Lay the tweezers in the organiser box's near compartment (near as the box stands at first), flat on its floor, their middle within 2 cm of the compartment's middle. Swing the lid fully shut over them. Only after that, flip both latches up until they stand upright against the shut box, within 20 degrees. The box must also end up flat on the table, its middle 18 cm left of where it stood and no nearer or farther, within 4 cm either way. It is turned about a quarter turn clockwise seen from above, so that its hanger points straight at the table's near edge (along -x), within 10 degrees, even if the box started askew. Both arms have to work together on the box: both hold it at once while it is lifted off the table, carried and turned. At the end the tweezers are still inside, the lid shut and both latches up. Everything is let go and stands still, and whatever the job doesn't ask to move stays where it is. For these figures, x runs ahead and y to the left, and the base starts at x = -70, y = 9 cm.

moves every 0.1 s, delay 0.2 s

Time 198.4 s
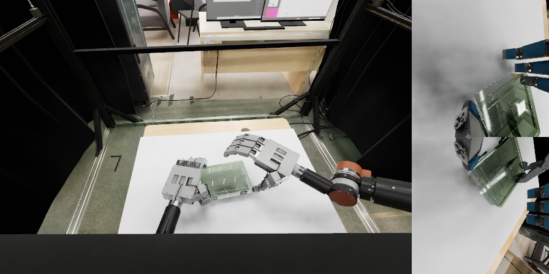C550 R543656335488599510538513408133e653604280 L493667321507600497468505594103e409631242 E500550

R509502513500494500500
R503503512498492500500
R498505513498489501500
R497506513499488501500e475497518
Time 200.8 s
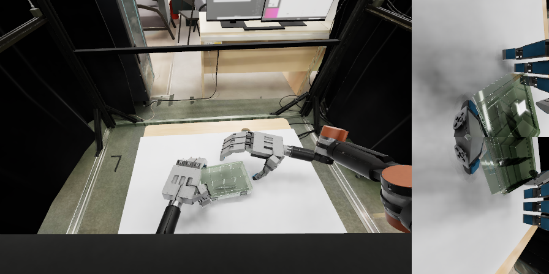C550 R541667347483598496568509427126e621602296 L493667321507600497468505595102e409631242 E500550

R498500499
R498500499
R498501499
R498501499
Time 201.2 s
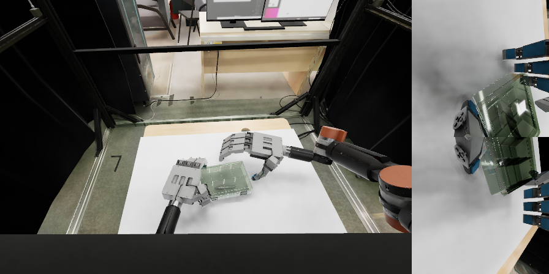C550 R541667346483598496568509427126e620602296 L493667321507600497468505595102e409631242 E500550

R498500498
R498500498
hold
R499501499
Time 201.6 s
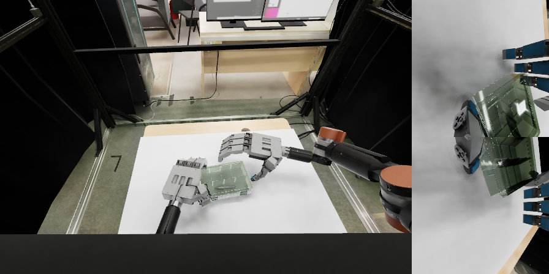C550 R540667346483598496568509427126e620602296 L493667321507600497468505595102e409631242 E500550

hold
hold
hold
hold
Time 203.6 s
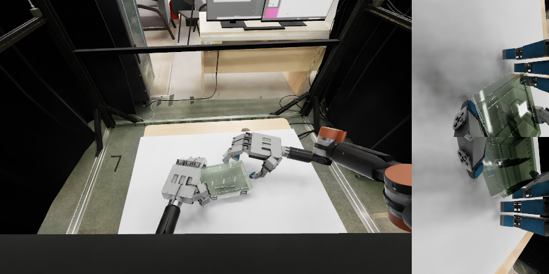C550 R539665345484599497568509427063e624600297 L493665321506600497467505594102e410631241 E500550

R500479500 L501479499
R500479500 L501480500
R500481500 L502481500
R500489500 L502489500
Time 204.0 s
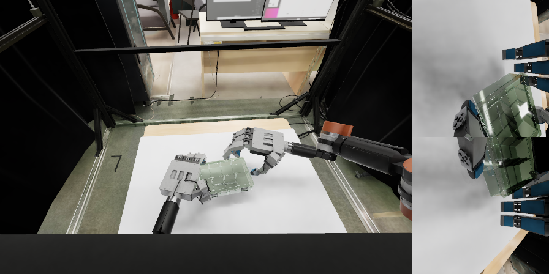C550 R539656345484599497568509427063e631594299 L493656321506600497467504594102e411631240 E500550

R500497500 L501497499
hold
hold
hold
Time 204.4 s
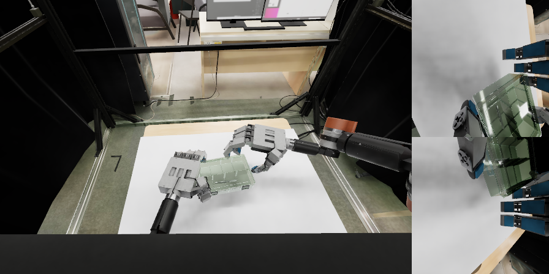C550 R539654345483599497568509427063e633592299 L493654321506600497467505594102e412631239 E500550

B500505495
B499509489
B499514484
B498518481
B498520479
B498521478
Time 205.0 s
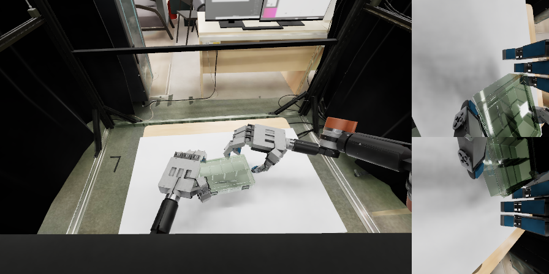C550 R539654345483599497567509427063e633592297 L492654321506600497469505595102e410631240 E500550

B498521477
B498521477
B498520477
B498520477
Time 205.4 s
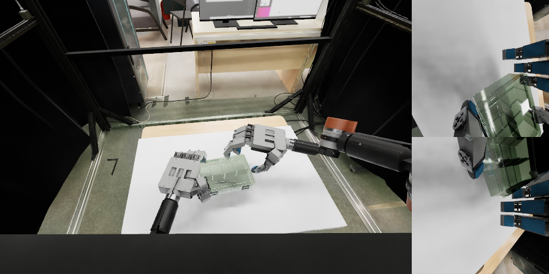C550 R539655342483599497567509427063e632593295 L492654318506600497468505595102e410631237 E500550

B498520476
B498520476
B499521476
B499521476
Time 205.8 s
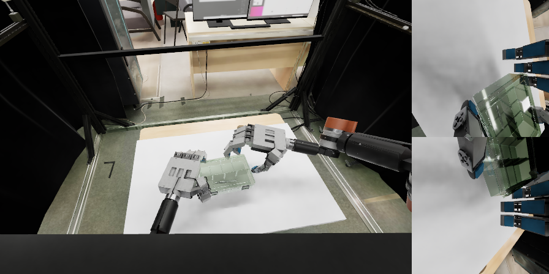C550 R539654345483599497566509426063e631592296 L491654321506600497470505595102e409630241 E500550

B499521476
B499521477
B499521477
B499521477
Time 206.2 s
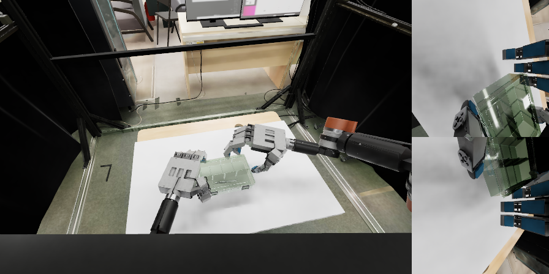C550 R539654345483599497567509426063e632592298 L492653321506600497469505595102e410630241 E500550

B499521477
B499521476
B499521476
B499521476
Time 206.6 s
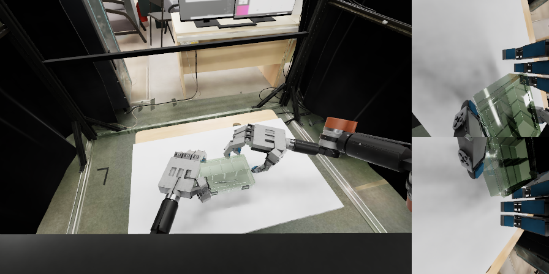C550 R542655344483599497567509427063e636593296 L495655319506600497469505595102e413631239 E500550

B499520477
B499520477
B499520477
B499521477
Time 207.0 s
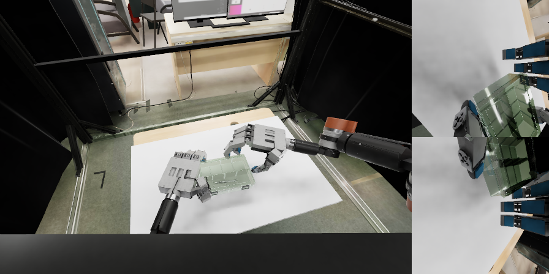C550 R536651347483599497566509426063e628589298 L488651323506600497470505595102e406627244 E500550

B499521476
B499521476
B499521476
B499521476
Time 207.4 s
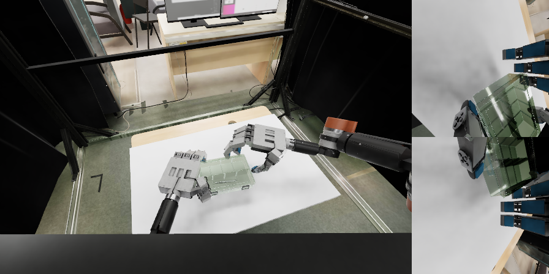C550 R539654346483599497568509427063e633592299 L493654322506600497468505595102e411630241 E500550

B499521477
B499521477
B499521477
B499521477
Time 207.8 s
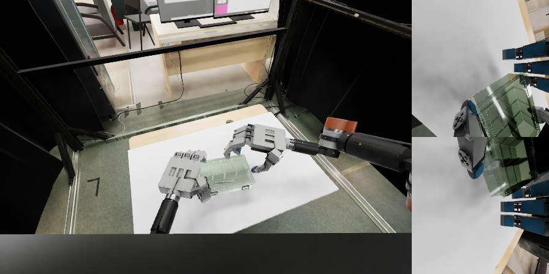C550 R539656346483599497567509426063e632594298 L492655322506600497469505595102e410632242 E500550

B498521476
B498521476
B498521476
B499521476
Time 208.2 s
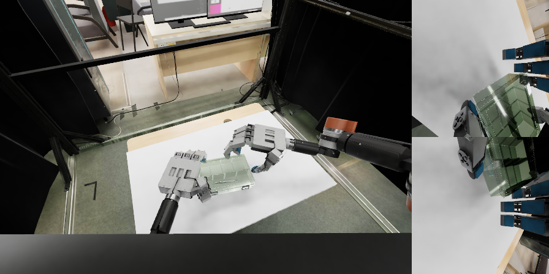C550 R540655344483599497566509426063e633593296 L493655321506600497470505595102e410631241 E500550

B499521476
B499520477
B499520477
B499520477
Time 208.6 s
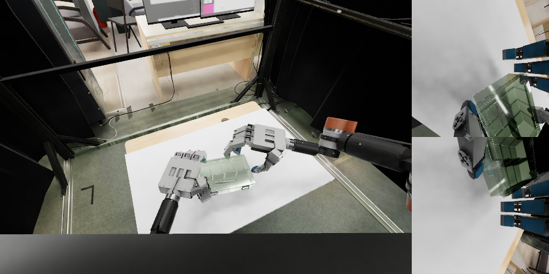C550 R539656346483599497565509424063e630594296 L491656323506600497471505596102e407632245 E500550

B499521477
B498521476
B498521476
B498521476
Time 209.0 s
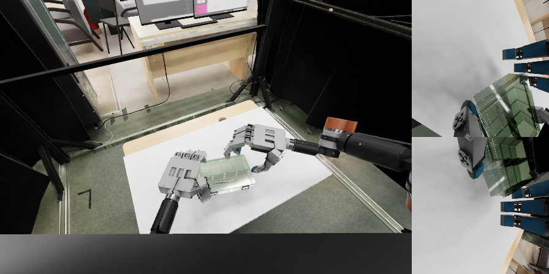C550 R536656346483599497567509426063e629594298 L489655322506600497469505595102e407632241 E500550

B498521476
B499521476
B499521477
B499521477
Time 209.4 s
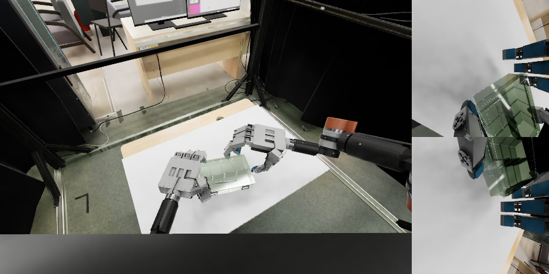C550 R541655345483599497566509426063e634593297 L494655321506600497469505595102e411631241 E500550

B499521477
B498521477
B498521476
B498521476
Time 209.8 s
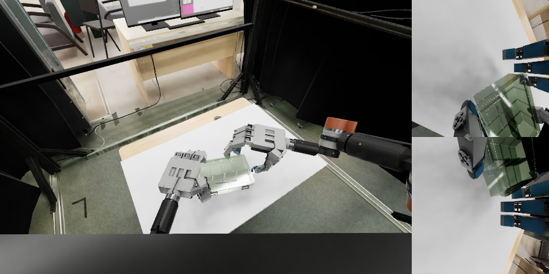C551 R540657345483599497569509428063e634595299 L493656320506600497467505594102e413633237 E500550

B498521476
B499516482
B499511488
B500506492
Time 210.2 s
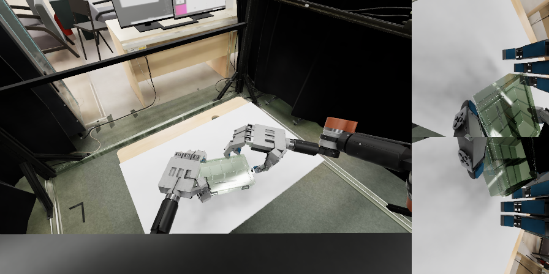C551 R540656346483599497567509426063e633594299 L493656322506600497469505595102e411632241 E500550

hold
hold
hold
hold
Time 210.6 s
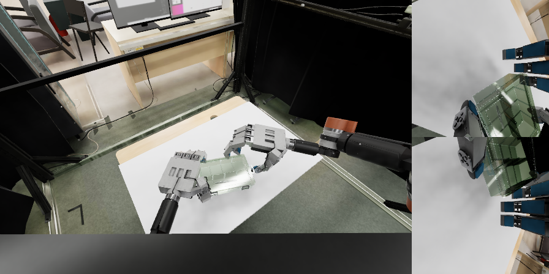C550 R539653344483599497567509426063e632591296 L491652320506600497469505595102e409629240 E500550

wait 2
R498500496500503500500 L496500503500504500500
R496500492500507500500 L491500505500508500500
R495499489500509501500 L489499506501509499500
R494499487500510501500 L488499506501510499500
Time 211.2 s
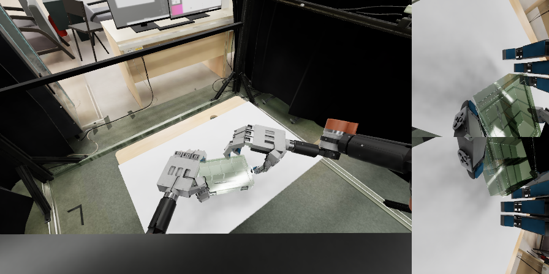C550 R538653343484599499563509423063e635592294 L489653321506600497475505597102e404630242 E500550

R494499487499510500500 L488500507500510500500
R495499489499508500500 L490500506500508500500
R494499489499508501500e509522479 L491499505500508499500
R492499487499509501500e507528473 L490499506500510500500
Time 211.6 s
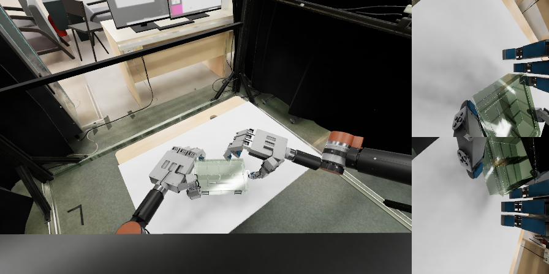C550 R535653338484599502551510414062e643598286 L485653324506600496489504599102e393632246 E500550

R492499487499510502500 L489499507500510500500
R493499489499508502500 L492499506500507499500
R493499488499507501500 L492499506500507500500
R491500487499508500500 L491499506500509500500
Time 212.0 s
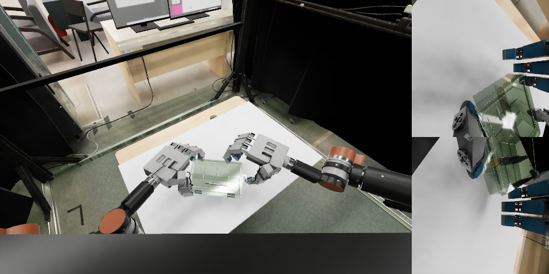C550 R533653334484599504538510408062e644609275 L480653326505600495502505600102e383631253 E500550

R490500486499509501500 L491499507501510500500
R491499487499508502500 L492500506501509500500
R491499487498508502500 L492500506500508500500
R490499488499509501500 L492499506500508500500
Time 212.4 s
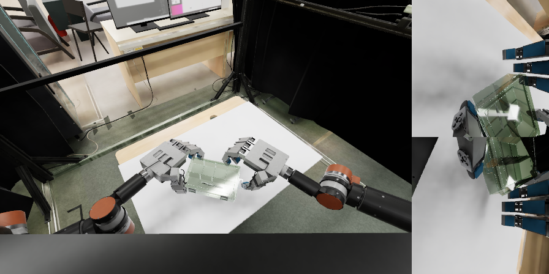C550 R529653329485599507525510404062e637622259 L476652329504600495518504598102e373627261 E500550

R489499487499509502500 L492500507500509500500
R489500487498509502500 L493500507500509500500
R489500487498509502500 L493501506500508500500
R488500488499508502500 L493501506500508500500
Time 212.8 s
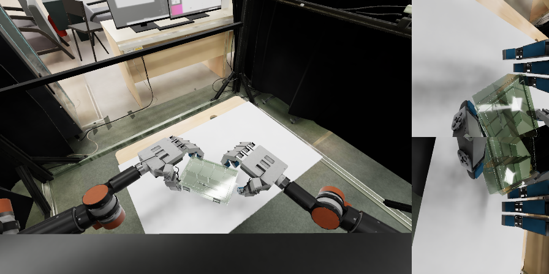C550 R526653325486599508513510401062e626630243 L474652332504600495529504596102e368624267 E500550

R488501488499508501500 L493501506500509500500
R489501488499509501500 L494502506500508500500
R492501492499506501500 L496501504500505500500
R491502493499505501500e485498486 L497502504500505500500
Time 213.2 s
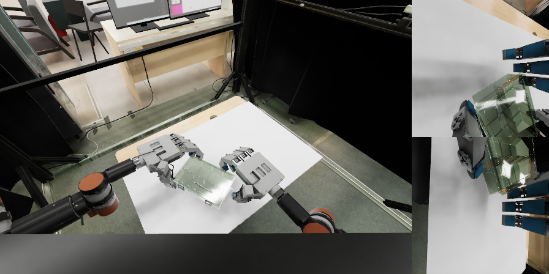C550 R522654320487599510500510401062e612634228 L471653334503600494541504591102e365621271 E500550

R490504491500506501500e482497484 L496504505500507500500
R488505489499507502500 L496505504499508500500
R489504490499508501500 L496504505499508500500
R490503491500506500500 L496503504500506499500
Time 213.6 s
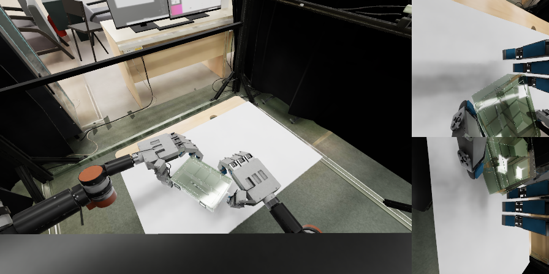C550 R519655317487599511490510401062e603632219 L469655336502600494550504587102e365619273 E500550

R490504492500506500500e489496493 L497504504500505499500
R490506492499507501500e488496495 L497505504500506500500
R489506491499506501500 L497505504500507500500
R490505492500505500500 L498504503500506500500
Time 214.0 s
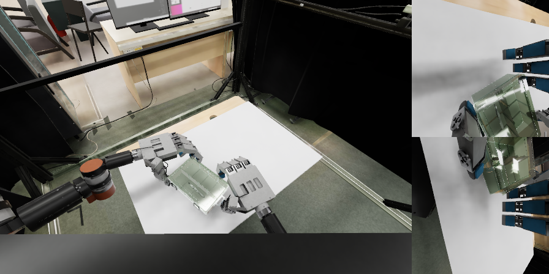C550 R515657314488599512480510403062e595630214 L467657337502600494558504581102e366617277 E500550

R491504493500505501500 L498503503500505500500
R492503494500504501500 L499503503500505500500
R495502496e499501506 L500502502
R495503497500502500500e502502509 L500502501500502500500
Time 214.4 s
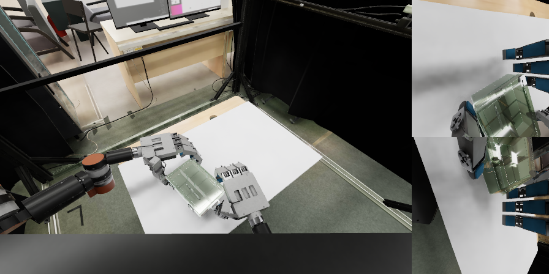C550 R512659311489598513472510405061e590628212 L466659339501600494565504576102e368615280 E500550

R494504496500503500500 L499504501500503500500
R494504496 L499504501499503500500
R495504497500502500500 L500504501
R496503498500502500500 L500503501500502499500
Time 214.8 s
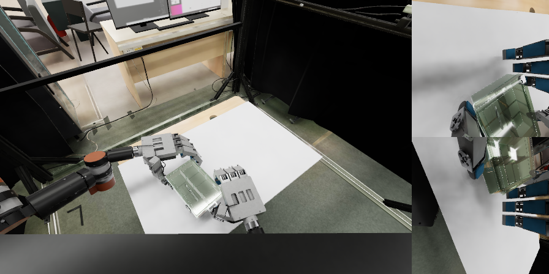C550 R510661310490599514468510406061e589628214 L466661339500600493568505573102e370614282 E500550

R496502497500502501500e501502510 L500503501
R496502498e502503511 L500502501500502500500
R496503498500501500500 L500502501
R498503499 L501502500
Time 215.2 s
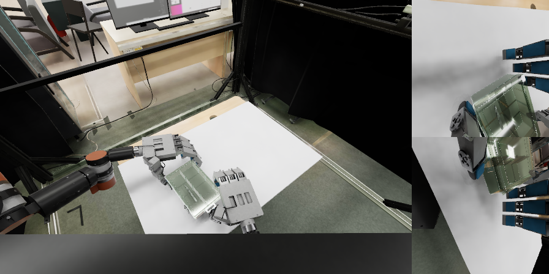C550 R509662309490598514466510407061e588628216 L465662340501600494570504571102e372614283 E500550

R498502499 L501503500
R499502500e506504511 L500503500
R499502500e508504513 L500502500
R498502499 L501502500
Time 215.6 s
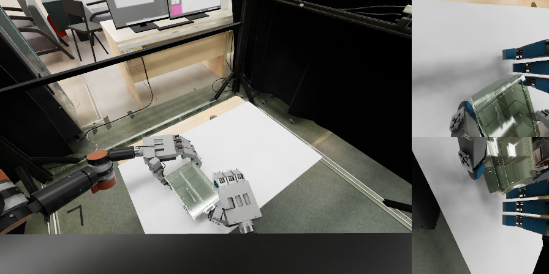C550 R509664309490599514464509407061e588629217 L465663340501600494570504571102e373614283 E500550

R499502499 L501502500
R499502500 L501502499
R499502500 L500502499
Re505503510
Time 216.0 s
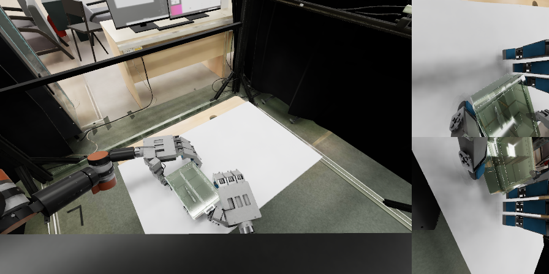C550 R509665309490599514465510407061e590630221 L465664340501600494570504571102e374614283 E500550

R499501500e506503512 L501501500
R498501500 L501502500
R498501500 L501502500
R499502500 L500503499
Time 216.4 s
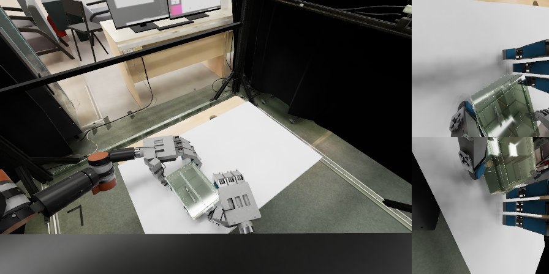C550 R509666309490599514465510407061e591630223 L465665340501600494570504571102e374614283 E500550

R499502499 L500503499
Re504502509 L500502499
Re504502509 L500502500
L500501500
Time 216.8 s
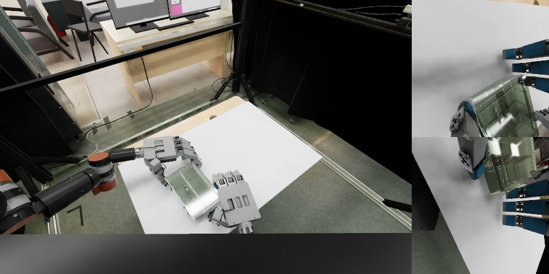C550 R509666309490599514464509407061e591630224 L465665340501600494570504571102e375614283 E500550

hold
hold
hold
L501501500500500500533
L501501500500500500533
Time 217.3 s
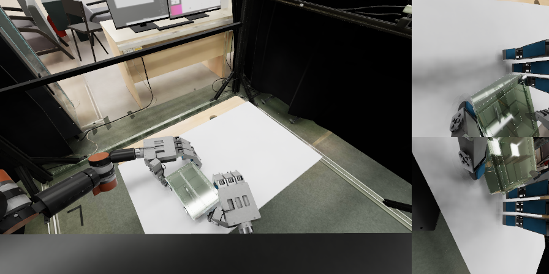C550 R508666309490599514464510407061e592631226 L465665340501600493570504571101e375614283 E500550

L500500499500501500511
hold
hold
hold
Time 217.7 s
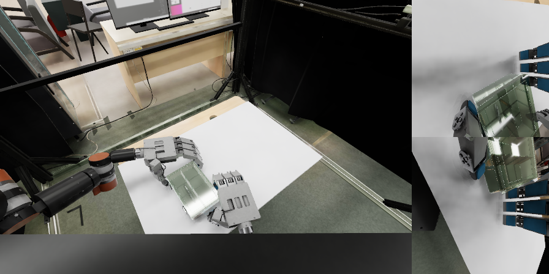C550 R508666309490599514465510407061e592631226 L465666340501600494571504571126e375614283 E500550

R499500500500500500531 L501500500500500500516
R499500500500500500531 L501500500500500500516
R500500500500499500515 L500500500500500500507
hold
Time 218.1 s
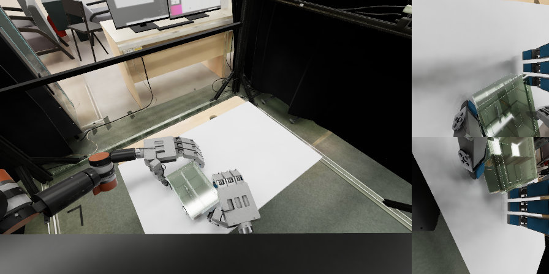C550 R508666309490599514465510407086e592631226 L466666340501600494571504571140e375614283 E500550

hold
hold
hold
R502499498500500500532 L499498500
R503498495500500500532 L497497500
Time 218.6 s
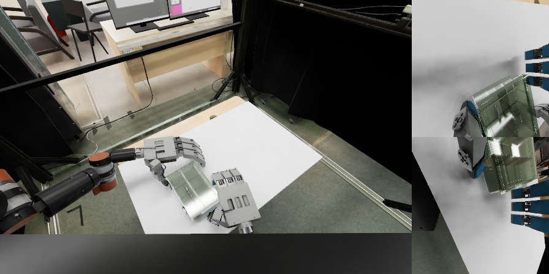C550 R508666309490598514465510407087e592631225 L465666340501600494571504571140e375614283 E500550

R505492496500500500527 L496491500
R506486497500500500516 L496486500
R508478500500500500508 L497479501
R509472503e511503503 L498472501
